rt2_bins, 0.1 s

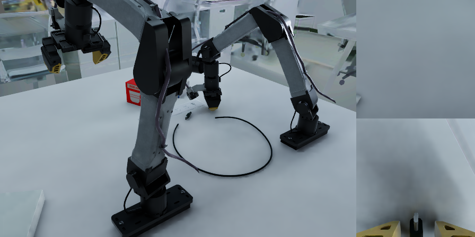R 350 -190 13, -3 -6 -100, 85 -53 1, 22. L 273 354 326, 48 -1 -88, 2 -100 2, 94. Camera -492 598 589, 71 -52 -48, -59 -81 0

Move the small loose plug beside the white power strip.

0 129 128 130 128 126 129 148 128 128 128 128 128 128 0
